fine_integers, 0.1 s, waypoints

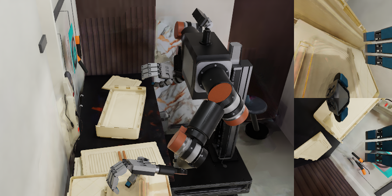R 284 -306 190, 72 -42 -55, -60 2 -80, 68, tips -100 -55 142, -119 -139 144, -91 -155 141, -64 -171 138. L 510 581 151, 38 45 -81, 66 48 58, 69, tips -101 57 140, -116 142 143, -88 157 142, -56 165 137. Camera 501 1559 1322, -9 -82 -56, -99 11 0
28408,-30622,18963,-15452,19578,-12444,6837,-9965,-5529,14195,-11857,-13944,14436,-9103,-15543,14136,-6352,-17116,13816,51006,58083,15113,12306,25726,9021,6902,-10094,5693,14012,-11596,14181,14323,-8781,15707,14179,-5597,16493,13673

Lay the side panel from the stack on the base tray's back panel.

28398,-30654,18925,-15485,19542,-12422,7088,-9922,-5549,14185,-11799,-13861,14425,-9041,-15449,14122,-6293,-17017,13799,51003,58078,14891,12282,25729,9046,7118,-10077,5759,13980,-11537,14089,14310,-8726,15614,14164,-5540,16387,13644
